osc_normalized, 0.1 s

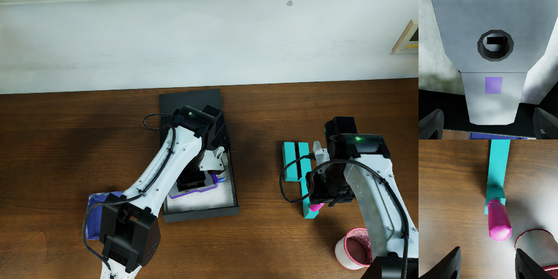R 315 -269 148, -2 1 -100, 3 -100 -1, 42. L 397 67 100, -7 25 -96, -96 -29 0, 67. Camera 60 -7 941, 47 0 -88, -3 -100 -1

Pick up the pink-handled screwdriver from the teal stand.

[0.000, 0.000, 0.000, 0.000, 0.000, 0.000, 0.18, 0.000, -0.002, 0.005, -0.002, -0.004, 0.002, -0.28]
